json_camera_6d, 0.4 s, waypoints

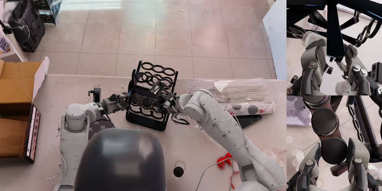R 68 39 1071, -57 2 82, 57 -71 41, 46. L -81 16 1100, 78 -31 54, 13 -77 -63, 32. Camera 1241, 2 -49 -87
{"right": {"position": [0.068, 0.039, 1.071], "rotation": [-0.589, -0.706, -0.392, 0.574, -0.708, 0.411], "gripper": 0.046}, "left": {"position": [-0.081, 0.016, 1.100], "rotation": [-0.614, -0.561, 0.555, 0.132, -0.766, -0.629], "gripper": 0.032}}

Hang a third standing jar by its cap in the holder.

{"right": {"position": [0.068, 0.042, 1.076], "rotation": [-0.594, -0.703, -0.391, 0.569, -0.711, 0.414], "gripper": 0.060}, "left": {"position": [-0.081, 0.016, 1.100], "rotation": [-0.613, -0.561, 0.556, 0.130, -0.766, -0.629], "gripper": 0.016}}
